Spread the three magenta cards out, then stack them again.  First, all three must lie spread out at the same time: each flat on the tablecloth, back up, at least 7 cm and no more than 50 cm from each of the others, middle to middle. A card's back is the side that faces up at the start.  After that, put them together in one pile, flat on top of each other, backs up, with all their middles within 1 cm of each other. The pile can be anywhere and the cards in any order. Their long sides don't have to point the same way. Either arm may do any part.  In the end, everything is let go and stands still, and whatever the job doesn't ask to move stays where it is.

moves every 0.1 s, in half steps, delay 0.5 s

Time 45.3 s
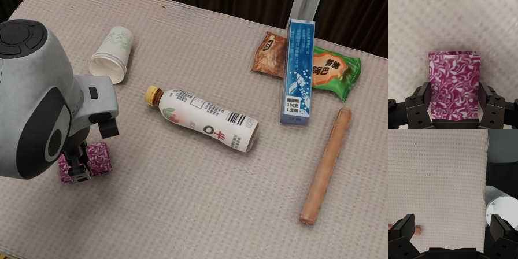C562 R573617267500600498462498407085e528530158 L450683334501600500528500404053e436528270

hold
hold
hold
hold
hold
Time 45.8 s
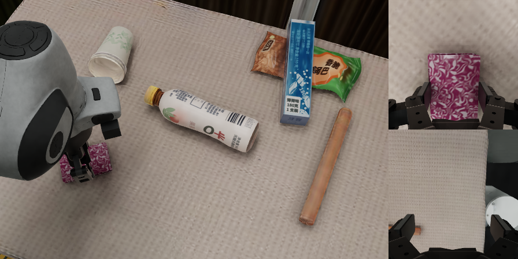C562 R573617267500600498462498407085e528530158 L451683334501600501528500404053e436528271

L498500500498500502518
L498498500498502502518
L500492498498500500518
L502486498498500500510
L502468498
L502450498
L497416495
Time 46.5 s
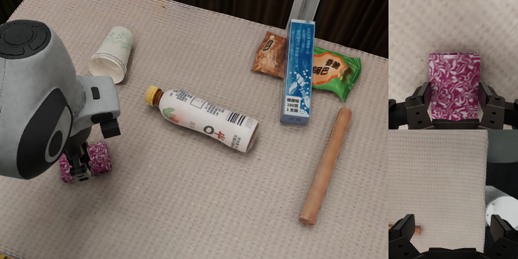C562 R573617267500600498462498407085e528530158 L450683335500600501528501404060e436528271

L493386491
L484364486
L479354481
L477374478
L476398474
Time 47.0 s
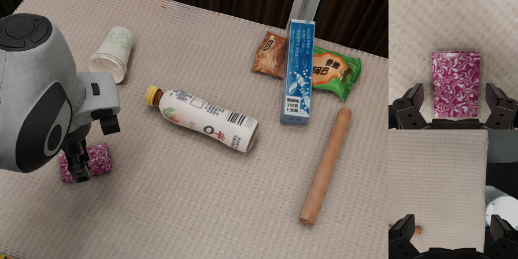C562 R573617267500600498462498407085e528530158 L450681335500600499527499404070e435527269

L481438475
L486470474
L491490476
L491496476
L493496481
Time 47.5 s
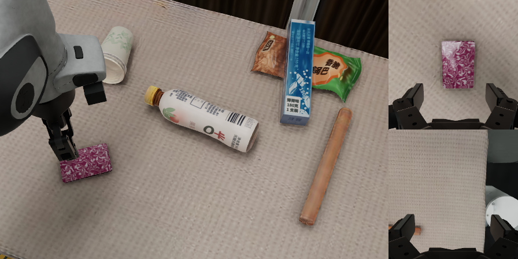C562 R573617267500600498462498407085e528530158 L447659336500600499528499404070e428523251

L492494483
L494492485
L496490487
L499490492
L501494494
